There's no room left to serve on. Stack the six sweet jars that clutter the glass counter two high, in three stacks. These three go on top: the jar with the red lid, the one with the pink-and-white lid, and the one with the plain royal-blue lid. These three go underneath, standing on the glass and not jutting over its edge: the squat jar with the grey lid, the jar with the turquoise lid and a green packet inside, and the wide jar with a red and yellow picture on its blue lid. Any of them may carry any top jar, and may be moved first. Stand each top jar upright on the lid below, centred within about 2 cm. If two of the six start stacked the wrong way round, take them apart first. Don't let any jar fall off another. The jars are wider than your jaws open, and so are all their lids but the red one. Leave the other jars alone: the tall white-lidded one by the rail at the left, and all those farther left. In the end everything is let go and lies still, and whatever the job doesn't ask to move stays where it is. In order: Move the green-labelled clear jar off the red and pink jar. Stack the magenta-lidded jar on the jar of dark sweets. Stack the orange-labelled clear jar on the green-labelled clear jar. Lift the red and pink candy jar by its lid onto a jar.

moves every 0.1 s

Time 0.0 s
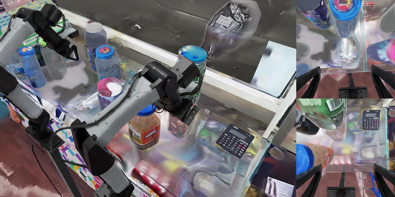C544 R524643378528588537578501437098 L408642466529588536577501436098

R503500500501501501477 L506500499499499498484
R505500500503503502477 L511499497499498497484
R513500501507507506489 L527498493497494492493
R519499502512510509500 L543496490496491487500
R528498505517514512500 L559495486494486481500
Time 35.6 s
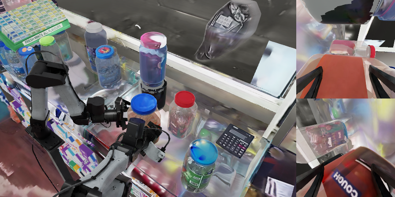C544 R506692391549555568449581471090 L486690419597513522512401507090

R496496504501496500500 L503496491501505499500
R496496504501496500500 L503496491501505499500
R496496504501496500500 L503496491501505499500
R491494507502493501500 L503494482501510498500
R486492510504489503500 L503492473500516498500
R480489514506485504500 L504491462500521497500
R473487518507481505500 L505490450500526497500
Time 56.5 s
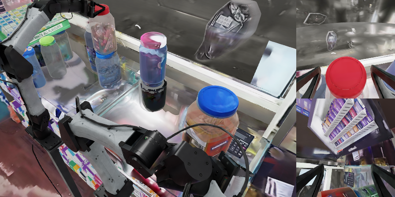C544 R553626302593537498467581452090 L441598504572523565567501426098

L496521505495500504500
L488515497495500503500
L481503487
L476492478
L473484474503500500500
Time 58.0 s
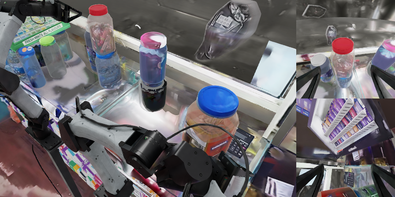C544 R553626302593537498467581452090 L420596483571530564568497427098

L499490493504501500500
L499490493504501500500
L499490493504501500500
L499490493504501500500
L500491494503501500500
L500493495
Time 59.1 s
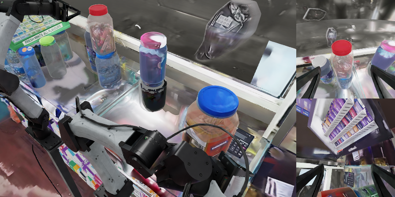C544 R553626302593537498467581452090 L419593481571527565567500426098

hold
hold
hold
hold
hold
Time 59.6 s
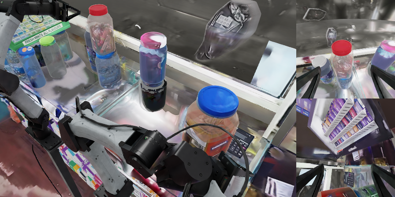C544 R553626302593537498467581452090 L419593481571527565567500426098

hold
hold
hold
hold
hold
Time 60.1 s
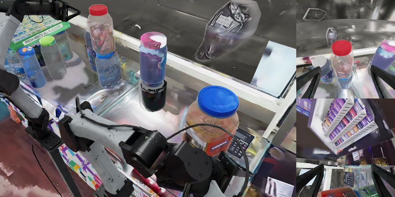C544 R553626302593537498467581452090 L419593481571527565567500426098

done
